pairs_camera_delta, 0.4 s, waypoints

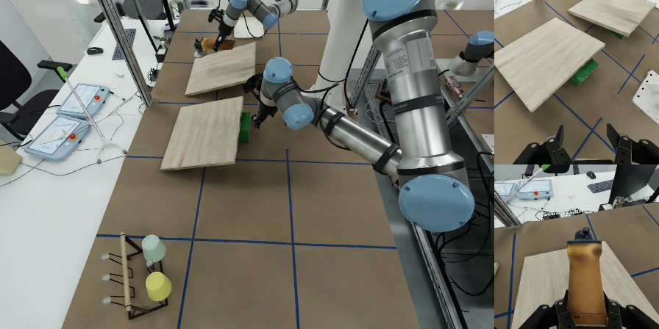R -170 -673 1437, -43 36 83, 30 -81 51, 55. L 68 -172 983, -5 28 96, 75 -62 22, 74. Camera 1000, -1 -57 -82

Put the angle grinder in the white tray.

R: position x=+50 y=-137 z=+93 rotation rx=+3.7 ry=+3.7 rz=+14.3 grip=-41 | L: grip=+1
